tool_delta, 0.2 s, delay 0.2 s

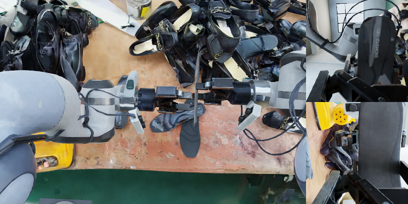R 135 673 332, -100 -1 4, 1 -100 -1, 70. L 119 673 296, 99 -8 -9, 8 100 1, 87. Camera 952, 0 92 40, 100 0 0

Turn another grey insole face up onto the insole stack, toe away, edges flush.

R500500502501500501490 L499500499500500499501
